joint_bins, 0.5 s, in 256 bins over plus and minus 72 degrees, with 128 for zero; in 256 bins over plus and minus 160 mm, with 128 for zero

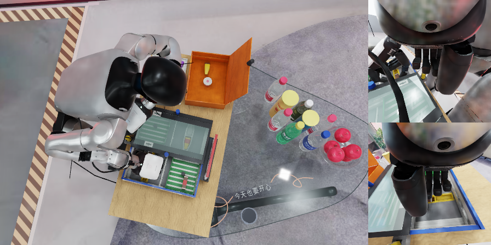R joints 20 -16 -7 -50 -64 9 25, 68 -137 213, -29 36 -89, 95 -3 -32, 14, tips 6 99 210, -9 158 198, -14 78 131, -32 79 122, -52 87 115. L joints -73 42 -55 -33 28 -43 -52, -25 -14 298, -39 40 -83, 71 70 0, 29, tips -57 -95 195, -71 -171 185, -50 -79 119, -66 -79 108, -83 -83 96. Camera 234 -315 1457, -4 27 -96, 99 16 0

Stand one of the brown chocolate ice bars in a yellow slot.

126 126 126 132 131 127 127 0 128 128 128 128 128 128 128 128 128 128 128 128 128 128 128 128 128 128 128 128 128 128 88 128 128 128 128 128 128 128 128 128 128 128 128 128 128 128
